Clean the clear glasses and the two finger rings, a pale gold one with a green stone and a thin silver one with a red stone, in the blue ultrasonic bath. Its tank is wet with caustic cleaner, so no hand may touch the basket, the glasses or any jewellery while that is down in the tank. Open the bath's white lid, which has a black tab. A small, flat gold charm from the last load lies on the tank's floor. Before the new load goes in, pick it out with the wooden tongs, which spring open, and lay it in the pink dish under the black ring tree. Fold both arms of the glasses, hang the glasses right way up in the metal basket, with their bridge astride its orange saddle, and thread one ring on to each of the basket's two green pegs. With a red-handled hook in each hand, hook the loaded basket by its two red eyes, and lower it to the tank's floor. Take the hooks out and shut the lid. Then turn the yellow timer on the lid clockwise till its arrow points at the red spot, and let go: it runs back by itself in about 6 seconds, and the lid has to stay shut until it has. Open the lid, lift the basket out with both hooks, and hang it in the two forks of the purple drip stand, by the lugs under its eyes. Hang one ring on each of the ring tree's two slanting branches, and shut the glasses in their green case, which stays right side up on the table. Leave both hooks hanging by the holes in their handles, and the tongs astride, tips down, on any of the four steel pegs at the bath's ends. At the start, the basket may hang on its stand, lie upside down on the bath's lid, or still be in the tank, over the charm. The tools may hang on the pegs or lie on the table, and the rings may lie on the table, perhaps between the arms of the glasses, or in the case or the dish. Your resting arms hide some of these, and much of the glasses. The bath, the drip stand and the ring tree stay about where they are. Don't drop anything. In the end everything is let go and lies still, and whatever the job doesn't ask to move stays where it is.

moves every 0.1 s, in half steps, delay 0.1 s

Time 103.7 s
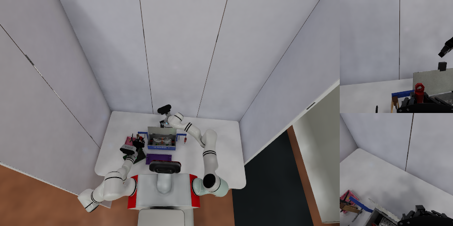C557 R490806425475585546589500546000e553738355 L450814393524534591597500475018e397769279

R482498503495500497500
R485498500
R491500498
R497502497
hold
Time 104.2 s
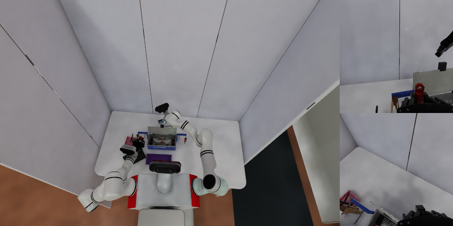C557 R488805426477586545589500546000e548737355 L450814393524534591597500475018e397769279

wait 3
R498524499
R497550497
R500544479497500497500
R500522465
R498506449495500495500
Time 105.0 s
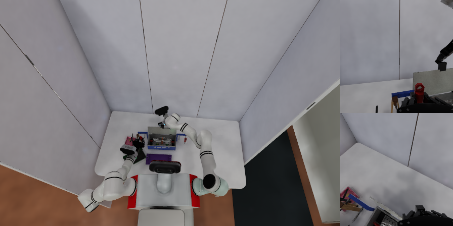C557 R486812421476587543588501547000e548740354 L450814393524534591597500475018e397769279

R507506436490502493500
R505502459492500494500
R505510459492500494500
R503516443490502493500
R500514454493500496500
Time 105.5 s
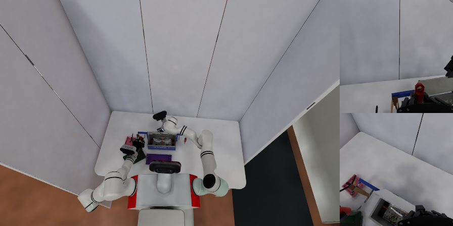C557 R486814409481591537589500546000e549741354 L450814393524534591597500475018e397769279

R500522456492498494500
R501530446488500493500
R498522455490500494500
R499528459493500496500
R500542454490500494500
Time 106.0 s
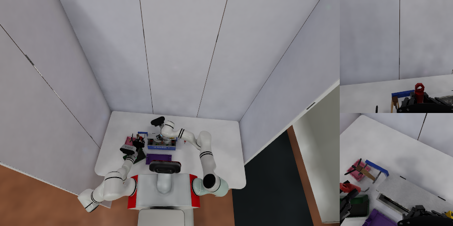C557 R486819397485594529589500546000e548743353 L450814393524534591597500475018e397769279

R500536463490500494500
R501536473493500496500
R500542477493500496500
R500542477493500496500
R498526486495500497500
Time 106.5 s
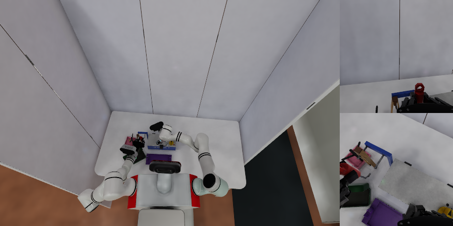C557 R486829389489597522589500546000e545747351 L450814393524534591597500475018e397769279

R499522490495500497500
R500522492
R498522492497500497500
R501518496
R499512496498498499500
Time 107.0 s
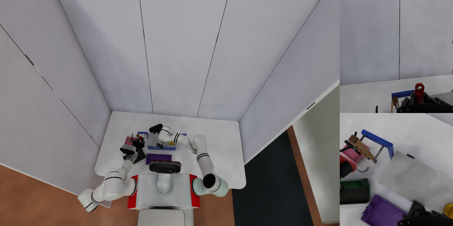C557 R486835387491598518589500545000e542749350 L450814393524534591597500475018e397769279

R499512498
R499512498498500499500
R499514498
R498512499498500499500
R498508499e495490504
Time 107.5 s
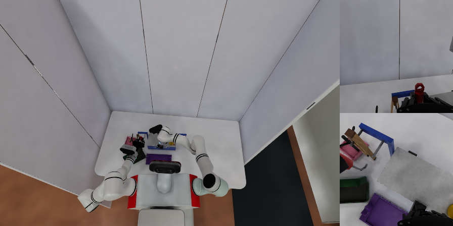C557 R486838386492598516589500546000e540750349 L450814393524534591597500475018e397769279

Re499488504
hold
hold
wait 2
R503476495
R507454494
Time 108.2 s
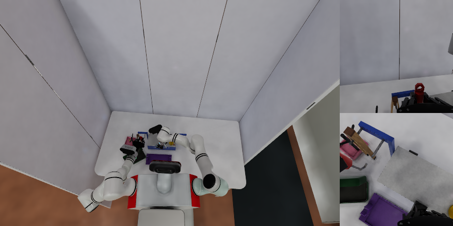C557 R485837385492598515588500547000e540747350 L450814393524534591597500475018e397769279

R527438509496490495500
R543432519493482491500
R549450526493482491500
R551476527492482494500
R533492516498448492500
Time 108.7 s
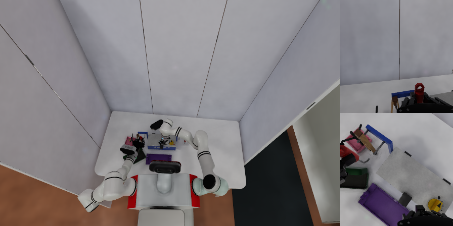C557 R495825388495600508580499560000e543740353 L450814393524534591597500475018e397769279

R510494507504414491500
R498498499504402491500
R501498504504402493500
R501498502504402493500
R504498505506404492500
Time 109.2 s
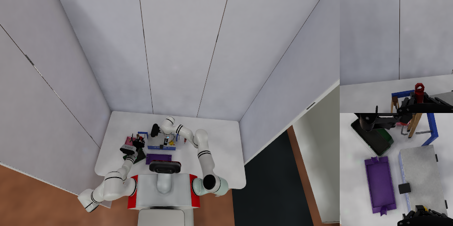C557 R496825389496600508502492600000e543738354 L450814393524534591597500475018e397769279

R501498504506404492500
R501498504504402493500
R501498504504402493500
R503498503506404492500
R501498504506402492500
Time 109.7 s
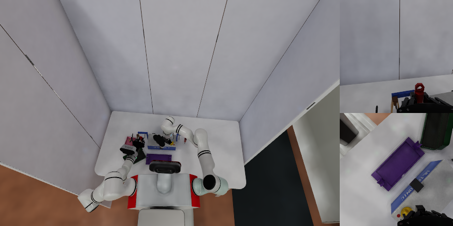C557 R496825389495600508426491567000e543736354 L450814393524534591597500475018e397769279

R501498504506402492500
R511498509502444493526
R520498511499482496526
R527504513495490497520
R530510512493490496500
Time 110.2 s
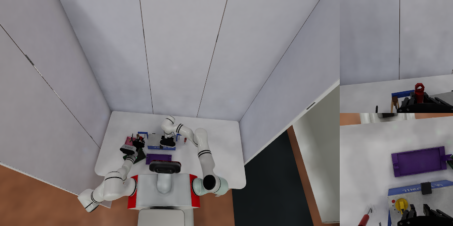C557 R499825391496600506401495515025e543736354 L450814393524534591597500475018e397769279

R526518511495492495500
R511520503496490499500
R509518504498492499500
R509514504
R507512502498496499500
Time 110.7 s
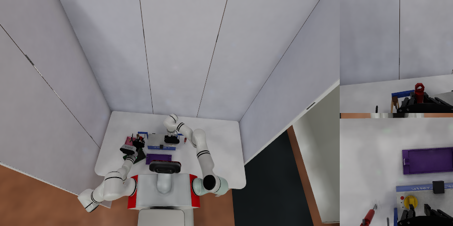C557 R504829393498600502400498509026e541737354 L450814393524534591597500475018e397769279

R507512504
R505510503498496499500
R503510503
R503508503500496500500
hold
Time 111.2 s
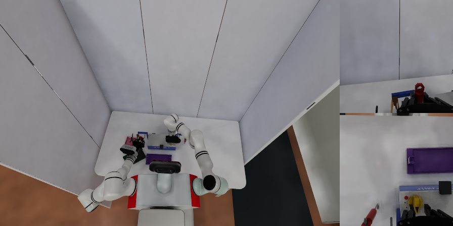C557 R506832393499600501400499505026e538738353 L450814393524534591597500475018e397769279

hold
hold
hold
R502510501
R502518501
R502522499
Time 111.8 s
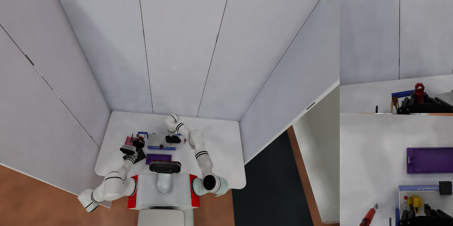C557 R506834394499600501400499505026e538739353 L450814393524534591597500475018e397769279

R501516498502500499500
R499512498e511508501
R502512501
R505514503
R499516498502500501500
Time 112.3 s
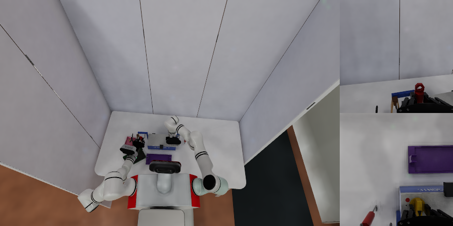C557 R506837394499600502400499505026e538741352 L450814393524534591597500475018e397769279

R499510498e509506502
R504504501500500500482
R505502503499502498482
R500500500500500500489
hold
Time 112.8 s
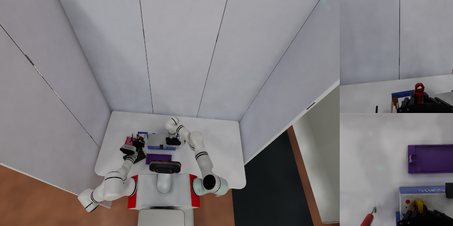C557 R506839394499600503400499505010e538742352 L450814393524534591597500475018e397769279

hold
hold
R499500498498536501500
R499500498498570501500
R499500498498588501500
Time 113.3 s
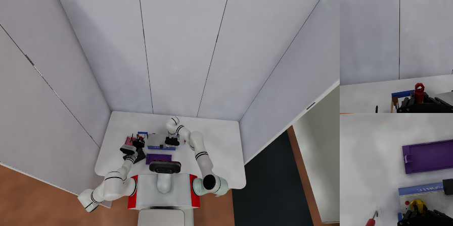C557 R506838394499600502405498531010e538742352 L450814393524534591597500475018e397769279

R499500498499598502500
R499500498501600502500
R500500500499598502500
R500500500499598502500
R499500498499600502500
